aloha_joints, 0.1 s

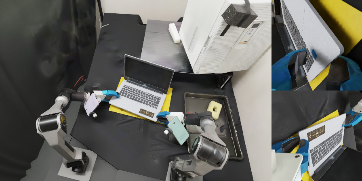R joints -19 87 -37 53 64 -69, 281 -158 49, 24 69 -68, 39 57 72, 10. L joints 19 107 -60 -60 66 -13, 405 125 41, 28 -76 -58, -20 54 -81, 44. Camera -111 -40 969, 53 3 -85, 8 -100 1
[0.331, 1.867, -1.048, -1.052, 1.158, -0.226, 0.32, -0.332, 1.514, -0.651, 0.924, 1.118, -1.201, 0.07]

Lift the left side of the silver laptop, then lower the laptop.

[0.337, 1.861, -1.044, -1.053, 1.148, -0.229, 0.33, -0.334, 1.506, -0.655, 0.956, 1.137, -1.232, 0.00]
